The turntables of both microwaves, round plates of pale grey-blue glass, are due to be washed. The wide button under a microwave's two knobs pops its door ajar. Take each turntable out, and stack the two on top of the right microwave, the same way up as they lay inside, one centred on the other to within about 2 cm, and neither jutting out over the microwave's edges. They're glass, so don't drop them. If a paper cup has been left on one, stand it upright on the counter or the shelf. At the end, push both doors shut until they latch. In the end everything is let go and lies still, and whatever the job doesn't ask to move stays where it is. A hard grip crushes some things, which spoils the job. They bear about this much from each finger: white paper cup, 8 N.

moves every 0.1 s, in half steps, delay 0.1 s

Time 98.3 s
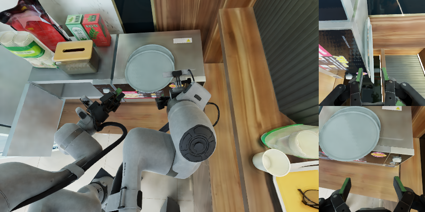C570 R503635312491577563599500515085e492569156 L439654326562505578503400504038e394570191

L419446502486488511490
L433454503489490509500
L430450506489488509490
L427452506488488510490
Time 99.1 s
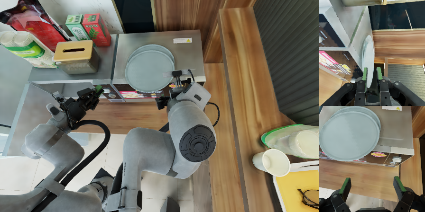C570 R503635312491577563599500515085e492569156 L418642326554520582513402516016e391576172

L420450506486490511493
L437454508489490509500
L430460506490492510494
L422468502491494515494
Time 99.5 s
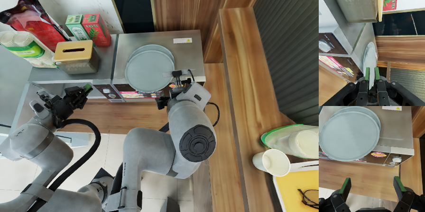C570 R503635312491577563599500515085e492569156 L408637325550529582518404523009e390579167

L406470499488494517494
L422472502493494514500
L422478499493498514500
L421486495493502516500
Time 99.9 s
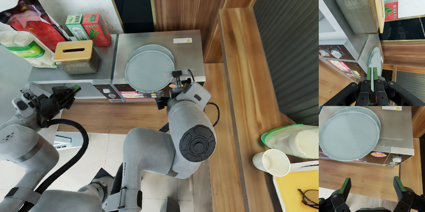C570 R503635312491577563599500515085e492569156 L397635323545538581527408528002e392581164

L408492492491506520490
L425490497493504516498
L424494495494506518498
L421502495494510521500
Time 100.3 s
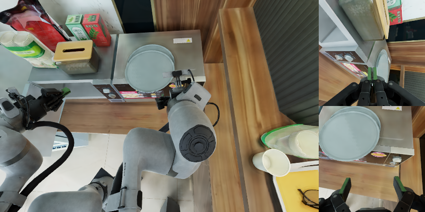C570 R503635312491577563599500515085e492569156 L385635320543546578537412531000e396581163

L410508494492512525500
L423506501492510519500
R483510501496502501493 L420506501494510521500
R468518503490506500493 L415510500493514526500
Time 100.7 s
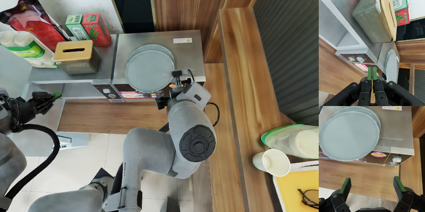C570 R503635312491577563599500515083e492569156 L375637316541554574547418533000e398580164

R453526505484508500495 L402512495493516529500
R458522509487506500500 L418506500496514524500
R446528516484506500488 L415506500496514524500
R437536524480508501488 L412508500494516528500
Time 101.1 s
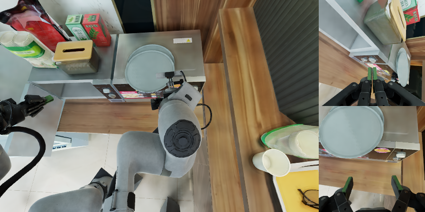C570 R496639310494581558599500512075e492569157 L364640313538561569559426533000e399578168

R423542529477512501491 L402512495493516529500
R437534534483510501500 L418506500493514524500e477480545
R434536536480510501489 L415508500495514525500e476480546
R433538535477510501489 L411508498494516528500
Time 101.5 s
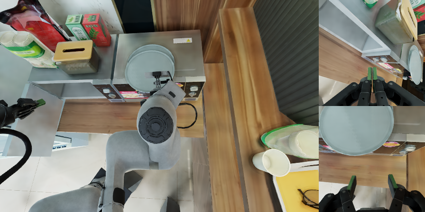C570 R487644310497587549600500507063e491570162 L352643310533569565569436533000e398576172

R424542537474512500492 L402510495493518529500
R435532538481508502500 L420506501495516522500
R447544543486506501495 L415508500493516524500
R457558546488506502495 L409510497493518526500
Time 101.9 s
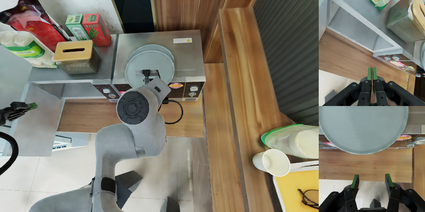C570 R478650311500592540600500502053e490572169 L342645307529574560578445530000e396574176

R461570547487506500500 L398512493491518530500
R466558544488504502500 L415506497495514525500
R474538537493502504500 L412508497495516525500
R481516531 L408508495493518526500
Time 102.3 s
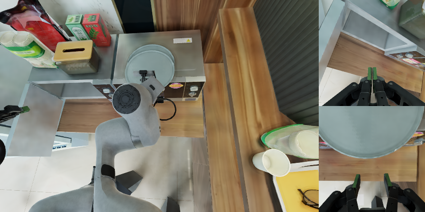C570 R474659314501594535600499500050e489574175 L331648304523580556586457527000e394573181

R486504524 L397512491491518530500
R487498519 L415508497492516525500
R488500517 L412508497493516526500
R487502516 L407510496492518528500
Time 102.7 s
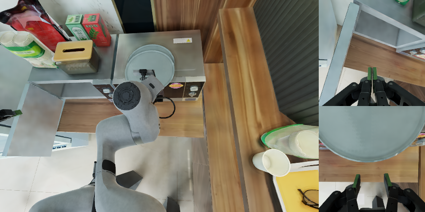C570 R474659315501594535600499499050e489575177 L320650300516584552592468523000e393571185

R489504515 L396512493491518530500
R492506512 L411508498493514526500
R499504508 L406508499493514529500
R501502504 L401508499493516532500
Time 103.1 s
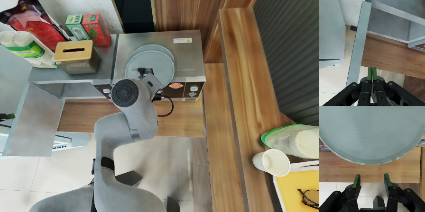C570 R472659317500594534600500499050e489576179 L309653296510588547596479518000e391570190

L390510495492518535500
L406508499493514529500
R499498496 L420530503495512525500
R499498496 L430550509495510522500
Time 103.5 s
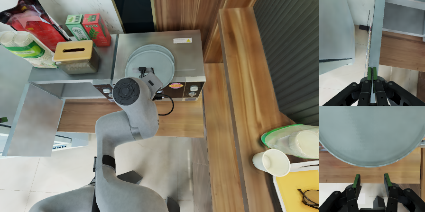C570 R472659318500594534600500499050e489576180 L298656293502590544599491513000e389570195

R499498496 L442554511497510518500
R501498494 L459568516499508514500
R501498494 L475578523502506509500
R501498494 L485566525504504507500
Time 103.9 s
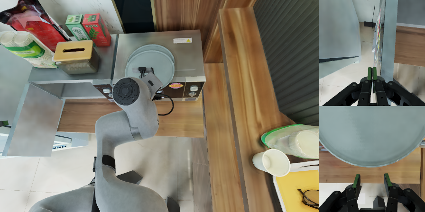C570 R472659318500594534600500499050e489576180 L293665292499591541599497511000e387570201

R501498494 L518544522505504506500
R501498494 L546520519505504506500
R501498494 L544502519508504506500
R501498494 L564494515509508505500
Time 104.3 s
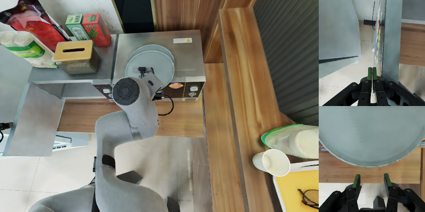C570 R472659318500594534600500499050e489576180 L296672292498592540600498510000e387570202

R502498496 L580492512513512503500
R500500497 L591490510511514501500
L600490508513516500500
R500502497 L603490509516518500500e515516405
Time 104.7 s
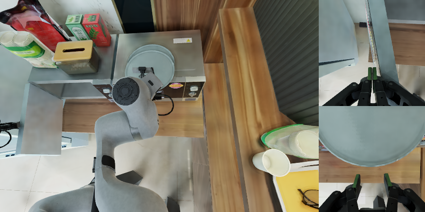C570 R472659318500594534600500499050e489576179 L308673293502590543600496503000e389570194

L604490510516520500500e514520403
L580486512516514500500
L582486521516514500500
L584486530514514501500
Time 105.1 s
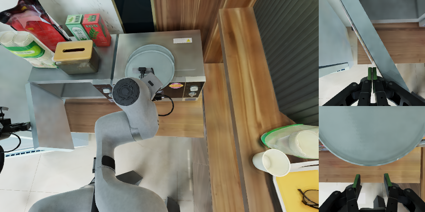C570 R472659317500594534600501499050e489576179 L321673293508588546600494494000e391572184

L592488536514514501500
L573488533511512501500
L575488534513510500500
L577486537512510498500
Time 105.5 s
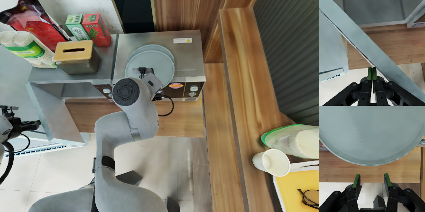C570 R472659317500594534600501499050e489576179 L333673295512587548599493487000e393574178

L587486543512510498500
L570486541512508498500
L572486550513508497500
L573486557513508497500
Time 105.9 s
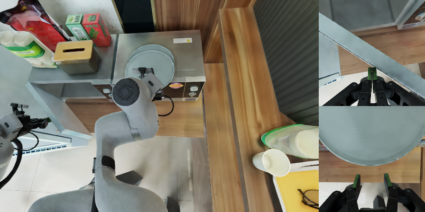C570 R472659317500594534600500499050e489576179 L344673299516586549598493481000e392575175

L580486566513510494500
L565488558512506495500
L566488562511506494500
L567488566511506494500
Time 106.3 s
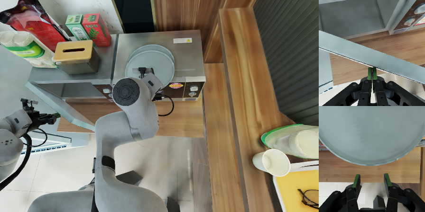C570 R472659317500594534600500499050e489576179 L354673305520584550596492475000e390575175

L574488574511508494500
L558492564509506495500
L554494572507506496500
L550496580507506496500
